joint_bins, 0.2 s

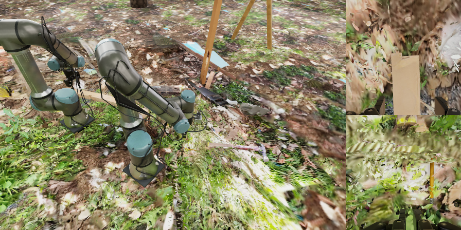R joints 58 -95 148 -141 -89 -149, 321 -344 71, -2 3 -100, -89 -46 0, 14. L joints 128 -90 139 -139 -94 110, 211 617 94, 6 -4 -100, 95 31 4, 71. Camera -418 -825 1040, 59 45 -67, 61 -79 0

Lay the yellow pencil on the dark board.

122 128 129 127 128 122 44 128 128 128 128 128 128 208
